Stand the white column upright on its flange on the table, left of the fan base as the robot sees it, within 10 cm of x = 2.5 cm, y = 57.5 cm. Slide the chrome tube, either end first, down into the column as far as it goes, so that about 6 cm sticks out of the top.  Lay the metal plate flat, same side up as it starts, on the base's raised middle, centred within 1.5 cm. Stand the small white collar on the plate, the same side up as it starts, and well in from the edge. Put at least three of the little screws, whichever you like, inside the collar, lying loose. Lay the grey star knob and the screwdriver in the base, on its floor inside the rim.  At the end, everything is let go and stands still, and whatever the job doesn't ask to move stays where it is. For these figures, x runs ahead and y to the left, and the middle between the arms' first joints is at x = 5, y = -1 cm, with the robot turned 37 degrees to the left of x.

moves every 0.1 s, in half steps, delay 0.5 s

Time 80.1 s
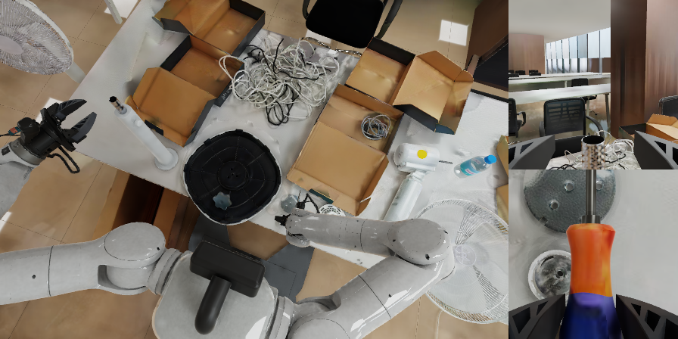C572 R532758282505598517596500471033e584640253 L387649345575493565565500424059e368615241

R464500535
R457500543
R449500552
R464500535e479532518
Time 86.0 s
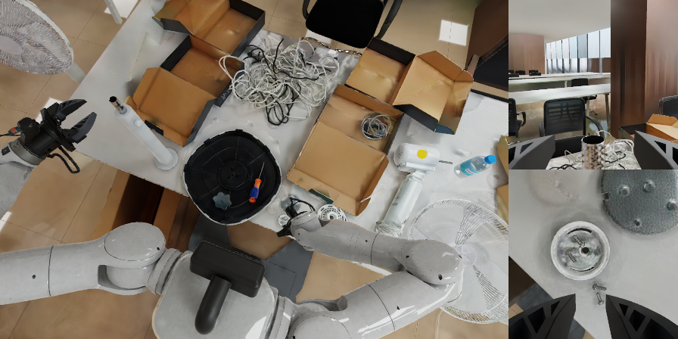C572 R535761276492598517591501540020e593646240 L387649345575493565565500424059e368615241

R509500492500496500500
R509500492500496500500
R505500495
hold
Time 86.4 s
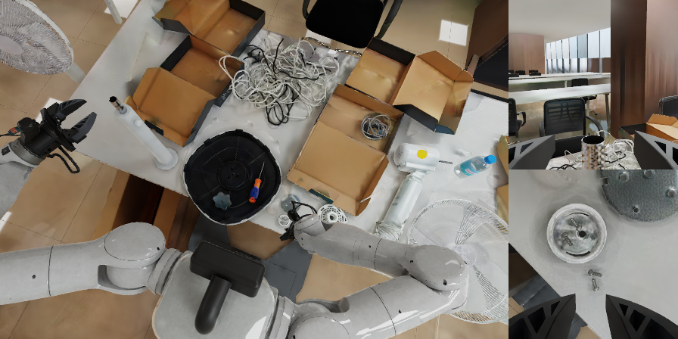C572 R537761274492598517590500543020e594645237 L387649345575493565565500424059e368615241

hold
hold
R497522507500498500500
R496540511500496500500
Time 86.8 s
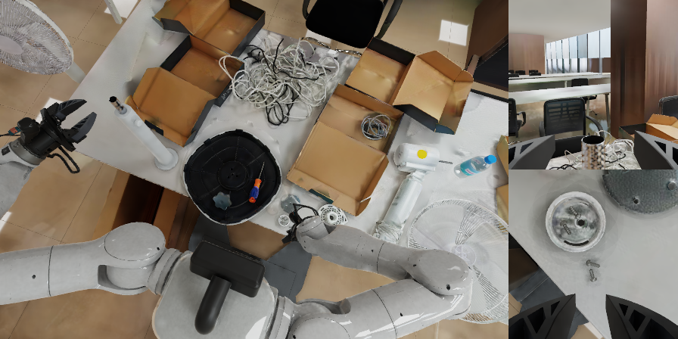C572 R538761272491598517589500545020e594645235 L387649345575493565565500424059e368615241

R496542513
R496534511500496498500
R496528511
R496522509
R499518506
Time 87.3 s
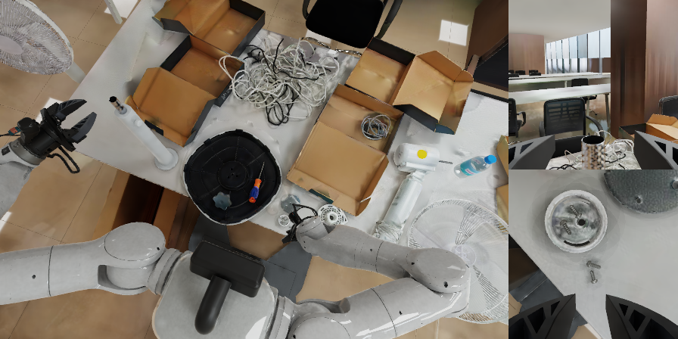C572 R537765273491598516588501547020e594646237 L387649345575493565565500424059e368615241

R501514504
R501512504
R498512502
R498512502
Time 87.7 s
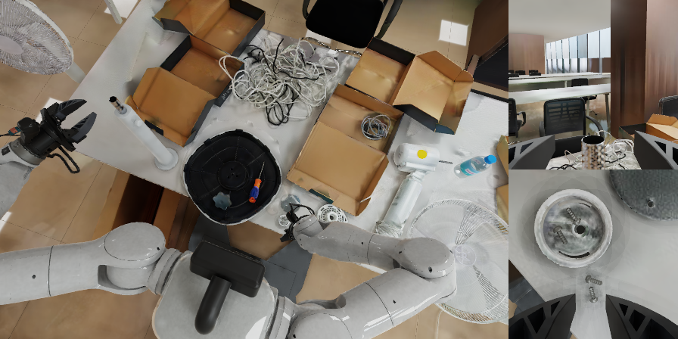C572 R537771275491598516588500548020e592650242 L387649345575493565565500424059e368615241

R501512504
R501510504
R498506502
hold
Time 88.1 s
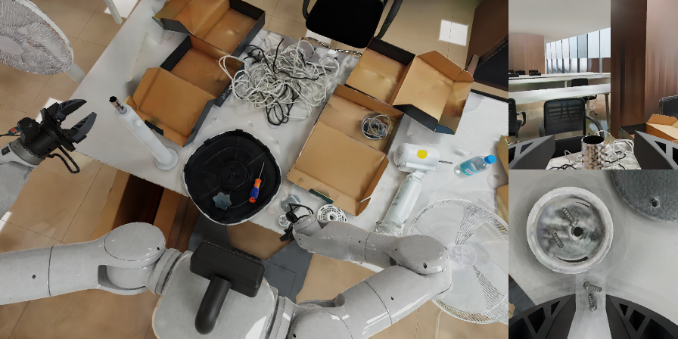C572 R537773275491598516588500548020e591652243 L387649345575493565565500424059e368615241

hold
R501500504
R501500504
hold
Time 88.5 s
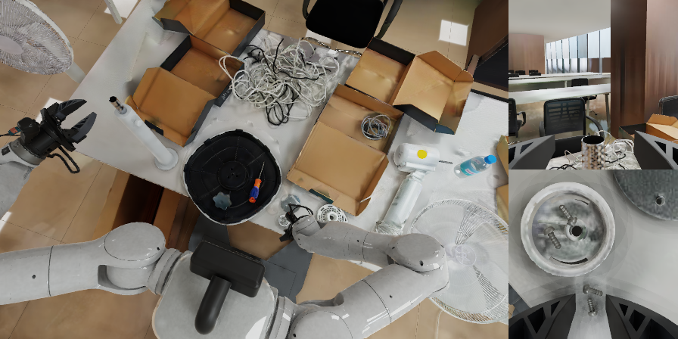C572 R537775275491598516587500548020e590653244 L387649345575493565565500424059e368615241

hold
R500502502
hold
R500504500
R500504500
R500504500
hold
R500504500
R500504500
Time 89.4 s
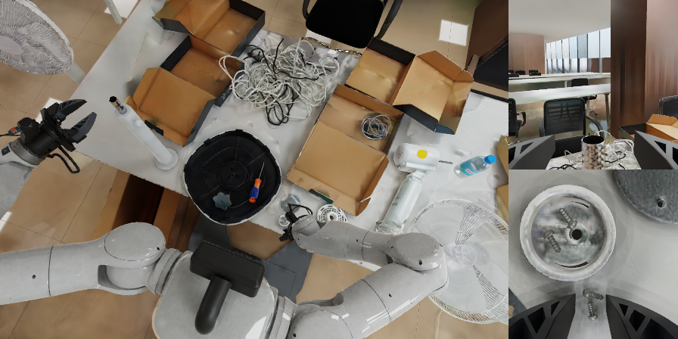C572 R536775275491598516588500548020e590653245 L387649345575493565565500424059e368615241

R500504500
R500500500
hold
hold
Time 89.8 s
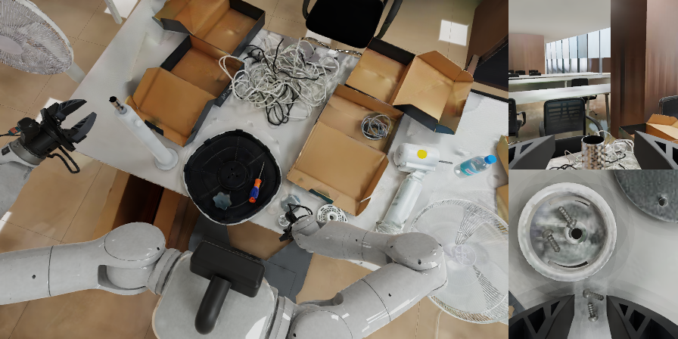C572 R537776275491598516588500548020e590654245 L387649345575493565565500424059e368615241

hold
R500500500500500500485
R500500500500500500485
R500500500500500500494
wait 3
R500500500500500500506
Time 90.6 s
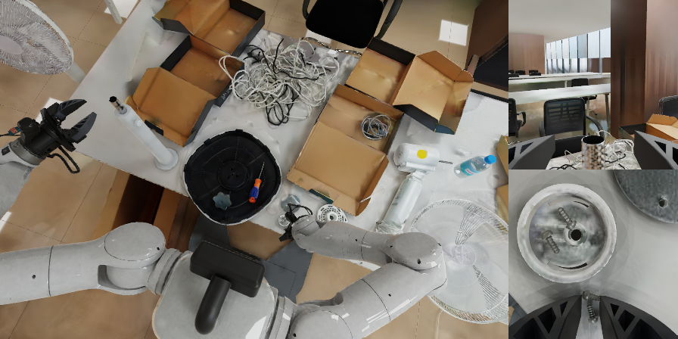C572 R536776275491598516588500548005e590653245 L387649345575493565565500424059e368615241

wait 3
R497468505
R492436512500502500500
R481450528502512502500
R478478533500518502500
R479494528500516500500
R482496526502514500500
R485496517500510500500
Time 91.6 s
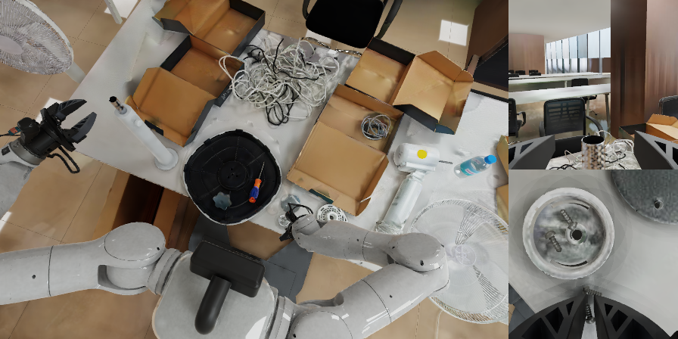C572 R536770276492598516588500548005e590652245 L387649345575493565565500424059e368615241

R492498512500506500500
R495504507
R496510503
R498512502
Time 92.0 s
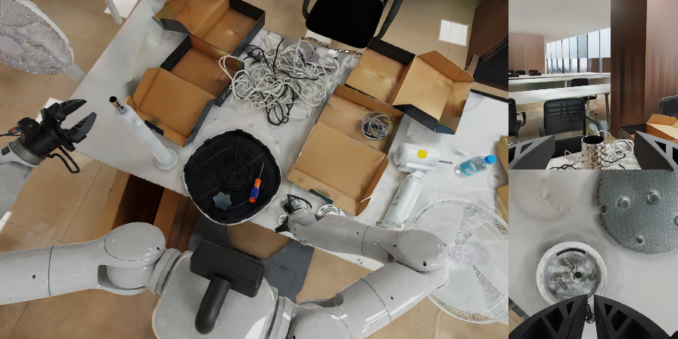C572 R532767282493598517593500536005e589651246 L387649345575493565565500424059e368615241

R498512502500502500500
R496512503
R496510503
R498506500
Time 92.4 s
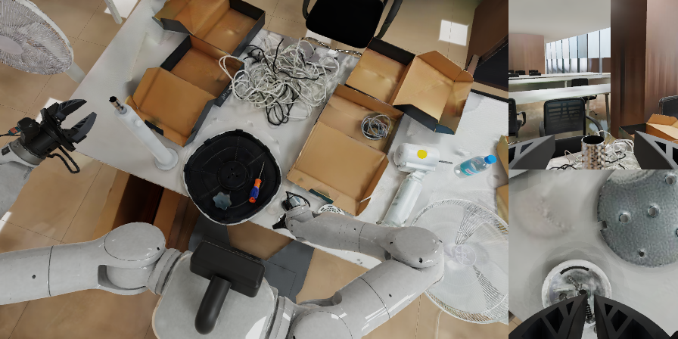C572 R531768283494598517594500534005e588652248 L387649345575493565565500424059e368615241

hold
hold
hold
R498500500500502500514
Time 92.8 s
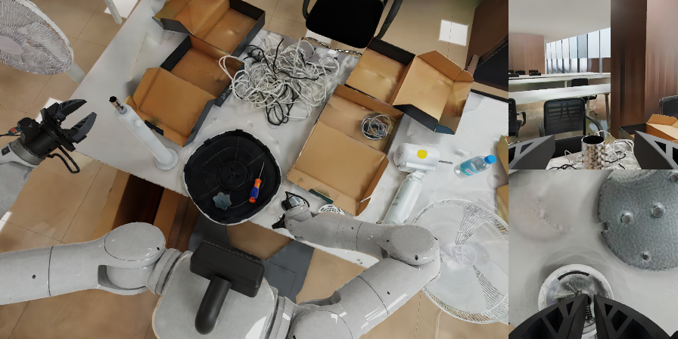C572 R531770284494598517594500533005e587653249 L387649345575493565565500424059e368615241

R498500500500502500508
hold
hold
hold
hold
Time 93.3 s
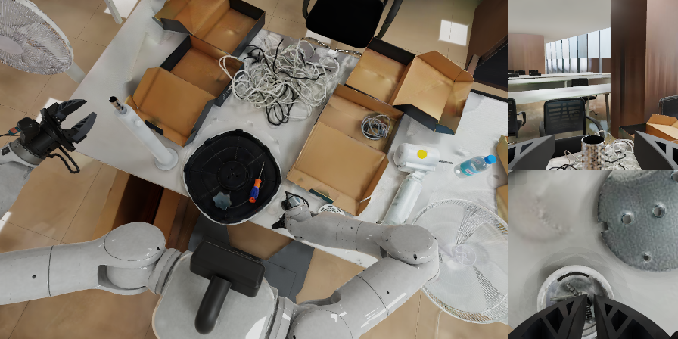C572 R531770284494598517594500533009e587653250 L387649345575493565565500424059e368615241

hold
R503472504
R503444508500504500500
R508452531502516502540
